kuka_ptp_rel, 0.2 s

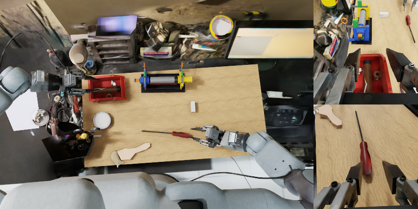R joints -77 8 -20 87 37 38 -32, 207 -318 206, 24 76 -61, 95 -31 -2, 34. L joints 8 -34 56 -85 -46 -10 49, 421 60 326, 0 -88 -47, -100 1 -1, 41. Camera 145 -157 1460, 16 -1 -99, -7 -100 0

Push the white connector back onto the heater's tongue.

R: PTP_REL {A1 -4.01, A2 -8.10, A3 -2.16, A4 9.52, A5 8.16, A6 -6.57, A7 11.52}
R: GRIP(34.6)
L: GRIP(40.8)
